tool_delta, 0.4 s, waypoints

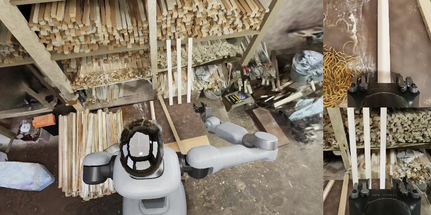R 278 1266 723, -15 53 83, 98 0 18, 55. L -54 1581 599, -5 95 29, 99 1 13, 56. Camera 1597, 0 88 48, 100 0 0

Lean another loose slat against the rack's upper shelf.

R500500500500501500501 L500502499499500500496
